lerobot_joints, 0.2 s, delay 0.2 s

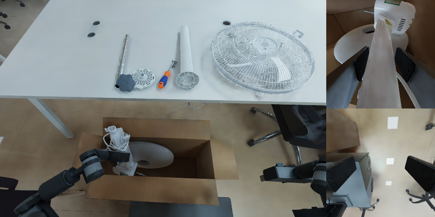R joints 134 -68 62 115 56 -136 -125, 288 -410 527, -2 0 -100, -2 -100 0, 86. L joints -106 -53 140 -121 -29 83 129, 399 330 424, 25 -18 -95, 14 98 -15, 44. Camera 179 80 1331, 51 3 -86, 4 -100 -1
{"right_j1.pos": 133.7, "right_j2.pos": -68.1, "right_j3.pos": 61.6, "right_j4.pos": 115.0, "right_j5.pos": 55.7, "right_j6.pos": -136.0, "right_j7.pos": -124.7, "right_grip.pos": 100, "left_j1.pos": -105.8, "left_j2.pos": -53.3, "left_j3.pos": 140.1, "left_j4.pos": -121.0, "left_j5.pos": -28.9, "left_j6.pos": 83.3, "left_j7.pos": 128.9, "left_grip.pos": 52}

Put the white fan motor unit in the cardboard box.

{"right_j1.pos": 133.7, "right_j2.pos": -68.1, "right_j3.pos": 61.6, "right_j4.pos": 115.0, "right_j5.pos": 55.7, "right_j6.pos": -136.0, "right_j7.pos": -124.7, "right_grip.pos": 100, "left_j1.pos": -106.0, "left_j2.pos": -51.9, "left_j3.pos": 143.5, "left_j4.pos": -121.2, "left_j5.pos": -27.6, "left_j6.pos": 81.1, "left_j7.pos": 129.1, "left_grip.pos": 0}
